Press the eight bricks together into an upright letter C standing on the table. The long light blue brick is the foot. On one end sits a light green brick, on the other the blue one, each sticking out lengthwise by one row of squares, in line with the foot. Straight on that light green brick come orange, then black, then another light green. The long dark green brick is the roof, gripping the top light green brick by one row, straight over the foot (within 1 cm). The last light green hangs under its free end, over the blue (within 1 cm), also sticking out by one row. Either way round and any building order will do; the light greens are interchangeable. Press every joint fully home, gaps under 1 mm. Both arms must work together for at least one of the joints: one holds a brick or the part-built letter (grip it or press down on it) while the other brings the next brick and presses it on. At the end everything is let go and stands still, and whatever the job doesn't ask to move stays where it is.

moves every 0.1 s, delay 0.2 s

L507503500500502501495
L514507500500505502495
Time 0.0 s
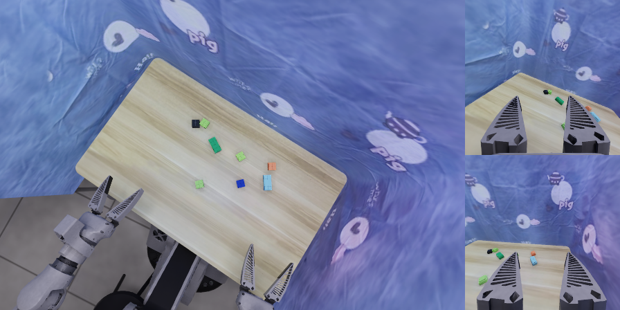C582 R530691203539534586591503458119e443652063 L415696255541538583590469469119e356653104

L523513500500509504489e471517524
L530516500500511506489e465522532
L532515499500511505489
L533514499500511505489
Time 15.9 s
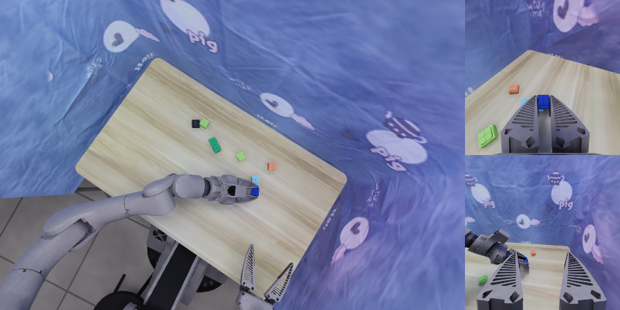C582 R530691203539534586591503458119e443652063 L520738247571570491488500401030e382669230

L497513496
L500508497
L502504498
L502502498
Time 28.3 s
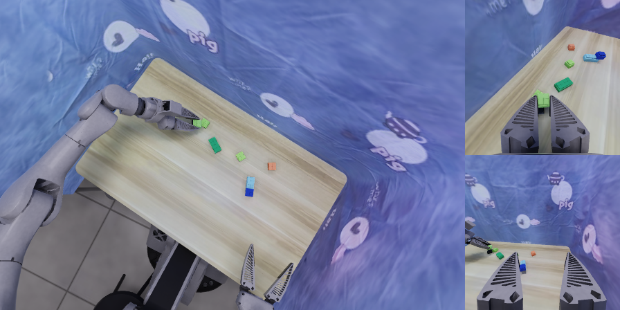C582 R530691203539534586591503458119e443652063 L466738316562578498498499400030e374641245

L504498503
L503502501
L503503501e508495503
L503502501e507494503
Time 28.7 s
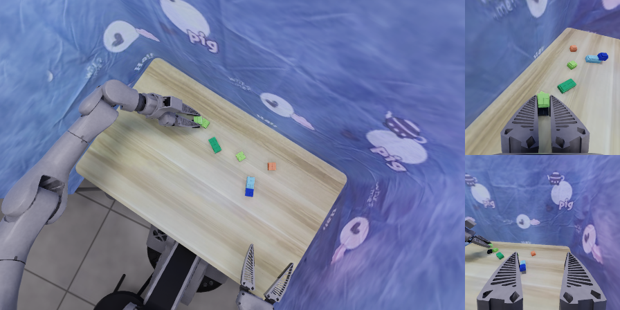C582 R530691203539534586591503458119e443652063 L466738317563578498498499400030e378640246

L504496505
L503499504
L504500502
L505498501
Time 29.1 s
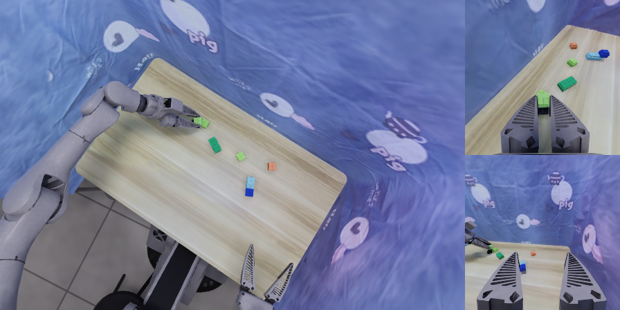C582 R530691203539534586591503458119e443652063 L466740317562578498498499400030e380639247

L505496501
L505496501
L505496501
L504496501
L504496501
L503498501
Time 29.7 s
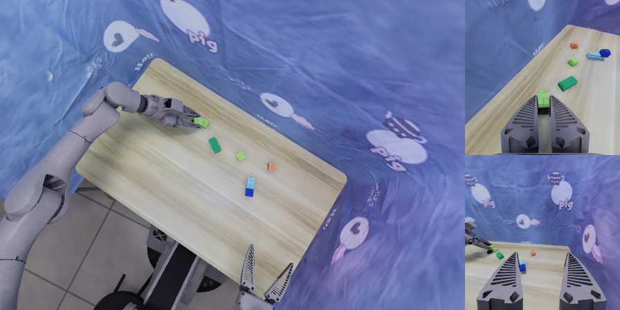C582 R530691203539534586591503458119e443652063 L466741317562578498498499400030e381639247

hold
hold
hold
L494501500
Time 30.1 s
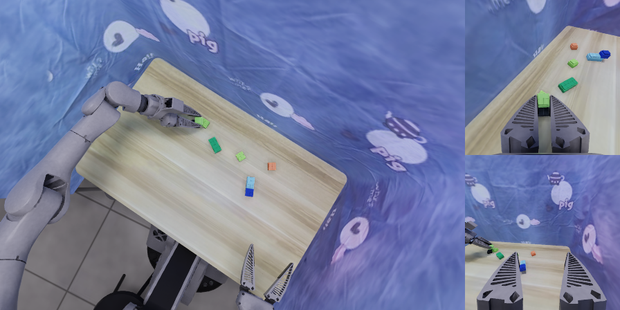C582 R530691203539534586591503458119e443652063 L467740317563578498498500400030e380639247

L488502500
L487505499
L490506498
L494506498
L495506498
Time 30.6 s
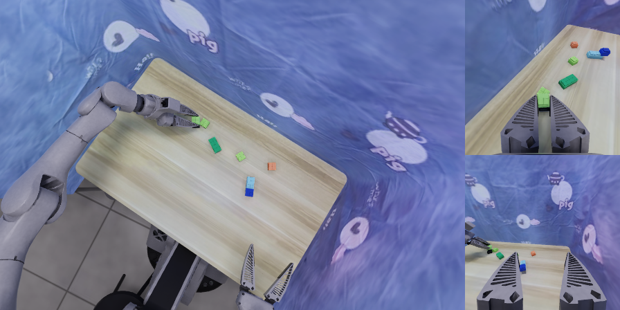C582 R530691203539534586591503458119e443652063 L463741318563578499498500400030e379639247

L498505498
L499504497e507498501
L500504497
L499499504
